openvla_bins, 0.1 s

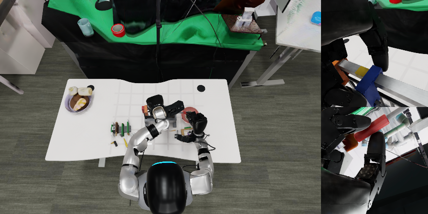R 157 35 970, -48 -69 54, 4 -63 -78, 12, tips -8 78 125, 2 99 124, -44 50 62. L 5 7 941, 19 39 90, 3 91 -40, 42, tips -16 -61 127, -16 -114 126, -52 -47 58. Camera 1077, -2 -42 -91

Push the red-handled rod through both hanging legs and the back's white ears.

128 128 128 128 128 128 0 128 128 128 128 128 128 128 128 128 130 128 128 128 128 128 71 128 128 128 128 128 128 128 128 128
